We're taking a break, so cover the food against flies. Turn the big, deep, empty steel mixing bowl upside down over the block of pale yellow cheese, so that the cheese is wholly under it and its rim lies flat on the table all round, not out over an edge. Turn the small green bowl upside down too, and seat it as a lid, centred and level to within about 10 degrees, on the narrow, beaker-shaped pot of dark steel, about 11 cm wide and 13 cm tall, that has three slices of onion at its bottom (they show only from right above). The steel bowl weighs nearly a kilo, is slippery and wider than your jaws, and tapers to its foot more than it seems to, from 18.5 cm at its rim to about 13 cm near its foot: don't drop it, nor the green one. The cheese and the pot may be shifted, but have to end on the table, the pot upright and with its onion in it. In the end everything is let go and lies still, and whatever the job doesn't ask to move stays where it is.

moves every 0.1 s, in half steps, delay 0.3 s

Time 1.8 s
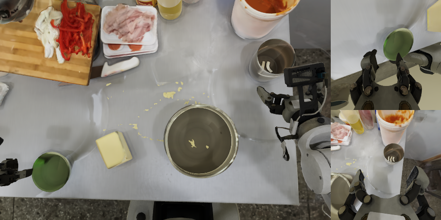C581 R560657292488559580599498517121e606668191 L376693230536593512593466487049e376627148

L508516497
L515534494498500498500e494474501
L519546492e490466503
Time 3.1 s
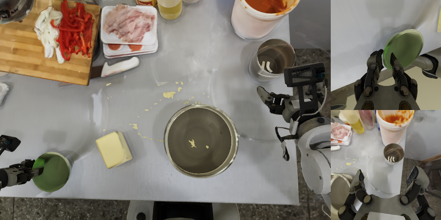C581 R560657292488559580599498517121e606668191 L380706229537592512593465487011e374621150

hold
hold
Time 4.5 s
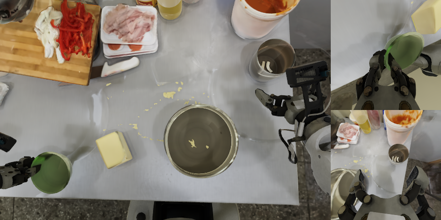C581 R557653290476559577596506526121e611663192 L390690234542588523589465472005e377621144

R488444499496482520500 L608416545546530485496
R484442498497480522500e512478521 L608418543544530487496
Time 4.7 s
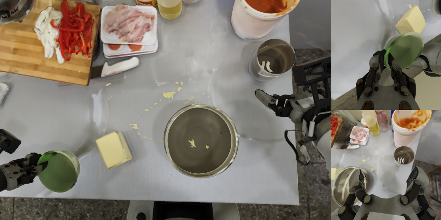C581 R554648289464558573593516534121e612662194 L401681238548582531584467458005e378622141

R482444496497478524500e518470516 L608418543544528487496
R488452497495480522500 L610420543546530487496
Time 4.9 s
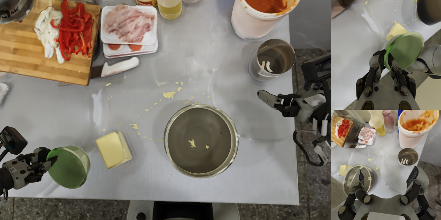C581 R552643289454557569589523540121e613659195 L412673243556573539577471444005e380625140

R484454498495480522500 L612424541546532487496
R480466496495478524500e505488511 L616434542548532485496e485540563
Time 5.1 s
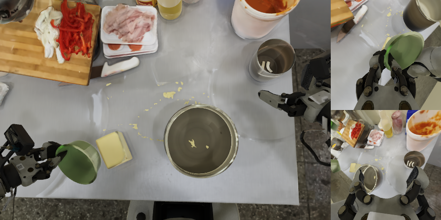C581 R549637288443553563582532547121e613658198 L423664247564564544569477432005e379628142

R478480495495476526500e510486499 L618444542548532485496e483538577
R482500496493478523500 L622452542548534485496
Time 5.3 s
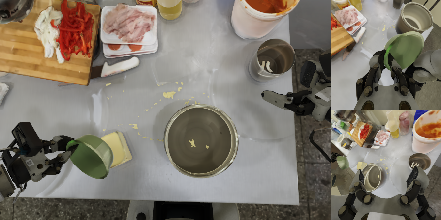C581 R548633287435549557576539553121e614656200 L434656252571553546561487422005e378631146

R481504494493478523500 L624456543550536486496
R475506491493476525500e496504500 L620462544548534485496
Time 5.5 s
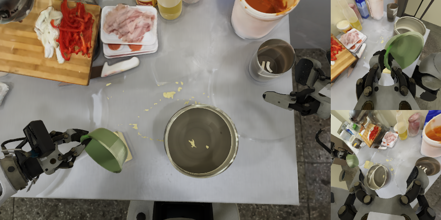C581 R545629286425543550566547559121e614656201 L446650257579541547551499414005e377634152

R475506493493474527500e502498500 L620464544548534487496
R481514494491476523500 L621462546550534488496
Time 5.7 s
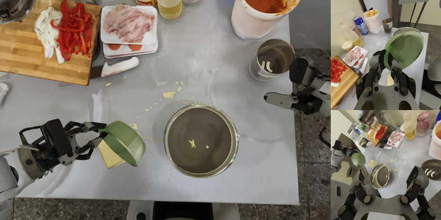C581 R543629285418538543557553563121e614656201 L459645262586527543540514410005e374637162

R479508493491476523500 L629452549552536484496e588608645
R475504493493474527500 L629446547552536482496
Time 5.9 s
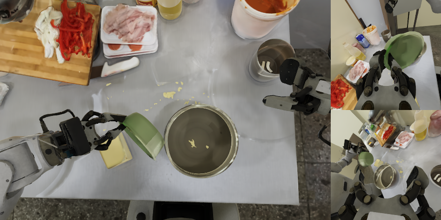C581 R539629283409528531541561568121e613657202 L473641267593514534528531409005e375641178

R474504495493476527500e492498515 L621450548550534482496
R476504495493478523500e503488512 L608456545542530483496
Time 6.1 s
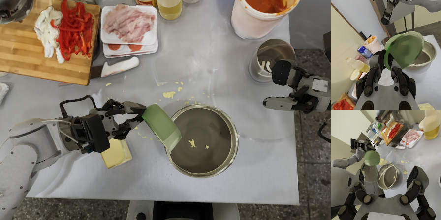C581 R537630282405521522530566569121e611658203 L487637272597504523518547414005e383650192

R484510496494480515500 L596462539538526488496e571474613
R488504497497486512500 L565474530527516493496e539462581
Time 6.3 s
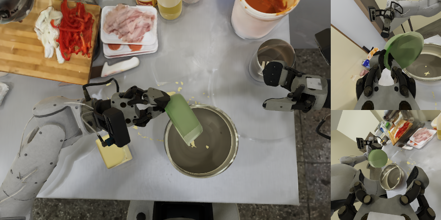C581 R535630282402513514519569570121e609659204 L496633275599497514513559420005e391656203

R490500499497492510500e505490505 L540488519516510498496
R496500500497498506500e514486500 L517494510506504499496
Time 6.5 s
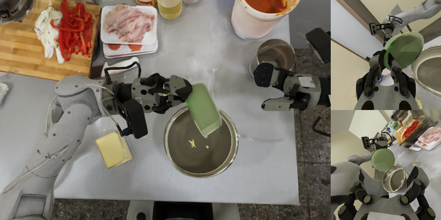C581 R533630281400506506508571570121e609658206 L507629279599490502508570429005e401657214

R502506502 L505496505
hold
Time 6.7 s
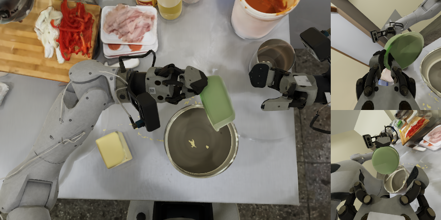C581 R532630280400501502502572569121e608658207 L513627282599488496506576435005e404654222

hold
hold
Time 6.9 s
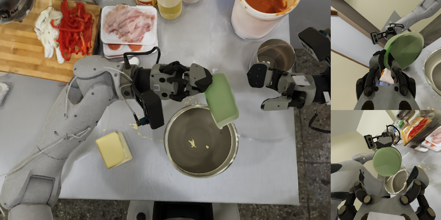C581 R531630281400500501501573569121e609657207 L514627282599488494505577437005e406653224

hold
hold
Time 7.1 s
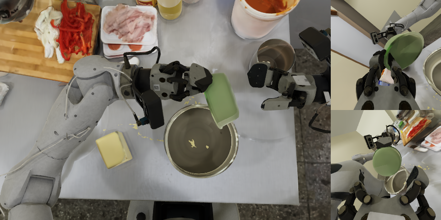C581 R531630281400500501501573569121e609657207 L514627282599488494506577437005e406653224

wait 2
R490504497494502499500
R483508494488504499500
R467516486482508498500
R456522483478510497500e517496474
R450522480486504498500e510500483
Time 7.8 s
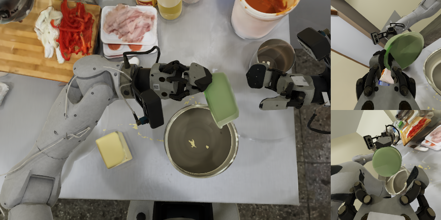C581 R530631280400500503502575566121e610657206 L514627282599488494506577436005e406653224

R454518483
R467510488
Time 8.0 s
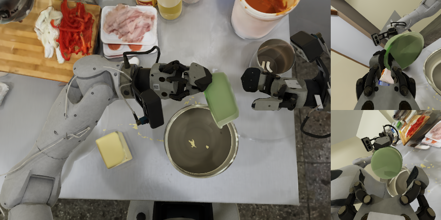C581 R527632280400501507505580560121e610658204 L514627282599488494506577436005e406653224

R477506489
R488502497500500500460
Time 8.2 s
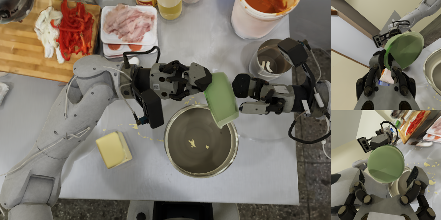C581 R522634278400502508506582557121e611658203 L514627282599488494506577436005e406653224

R496500498500500500460
R498498500500500500464
